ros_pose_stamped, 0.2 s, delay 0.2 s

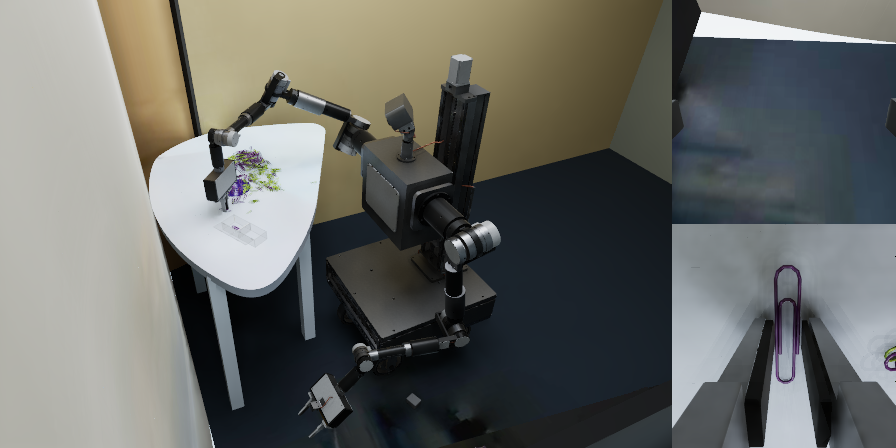R 668 -248 12, 0 1 -100, -67 -74 0, 11. L 633 399 -470, 73 -1 -68, 0 -100 2, 82. Base. Head -31 33. Camera 954 1305 1114, -34 -72 -61, -90 43 0
right_pose: {position: {x: 0.6681, y: -0.2478, z: 0.0122}, orientation: {x: -0.933, y: 0.360, z: 0.002, w: 0.003}}
right_gripper: {position: 0.0105}
left_pose: {position: {x: 0.6333, y: 0.3990, z: -0.4701}, orientation: {x: 0.917, y: 0.006, z: 0.398, w: 0.008}}
left_gripper: {position: 0.0819}
base: {forward: 0.0000, left: 0.0000, turn_left: 0.000}
head: {pan: -0.538, tilt: 0.576}

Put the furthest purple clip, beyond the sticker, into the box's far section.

right_pose: {position: {x: 0.6669, y: -0.2514, z: 0.0241}, orientation: {x: -0.932, y: 0.363, z: 0.005, w: -0.001}}
right_gripper: {position: 0.0037}
left_pose: {position: {x: 0.6335, y: 0.3988, z: -0.4702}, orientation: {x: 0.918, y: 0.006, z: 0.397, w: 0.008}}
base: {forward: 0.0000, left: 0.0000, turn_left: 0.001}
